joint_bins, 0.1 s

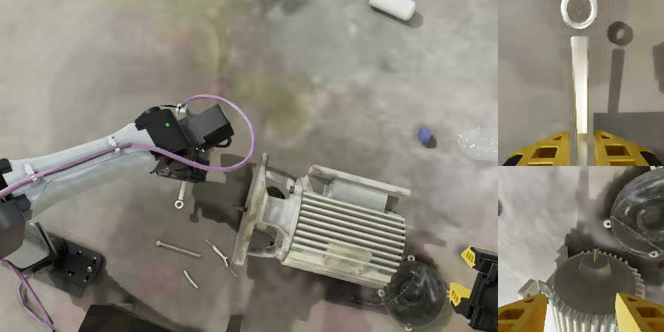R joints -32 82 77 -78 -21 52, 252 -398 190, 29 24 -93, -94 -9 -32, 44. L joints -37 106 73 -58 0 -46, 260 112 47, -1 1 -100, 16 -99 -1, 12. Camera 176 -56 861, 16 6 -98, 37 -93 0

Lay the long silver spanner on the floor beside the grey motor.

128 128 128 128 128 128 123 125 130 126 132 128 125 0
